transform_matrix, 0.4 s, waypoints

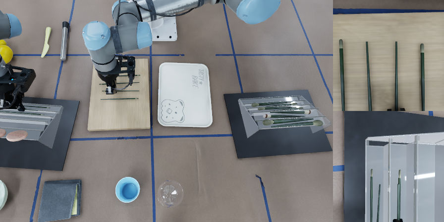R 487 -489 59, 26 -3 -96, 96 -10 26, 3. L 401 -158 32, 0 -1 -100, 100 0 0, 15. Camera 847 -13 808, -40 8 -91, 6 100 6
right matrix: 0.109 0.959 0.261 0.487 0.994 -0.104 -0.033 -0.489 -0.005 0.263 -0.965 0.059; gripper: 0.003
left matrix: 0.002 1.000 0.004 0.401 1.000 -0.002 -0.006 -0.158 -0.006 0.004 -1.000 0.032; gripper: 0.015

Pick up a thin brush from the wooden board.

right matrix: 0.108 0.960 0.259 0.487 0.994 -0.103 -0.032 -0.489 -0.004 0.261 -0.965 0.058; gripper: 0.000
left matrix: 0.011 1.000 0.001 0.401 1.000 -0.011 -0.003 -0.157 -0.003 0.001 -1.000 0.031
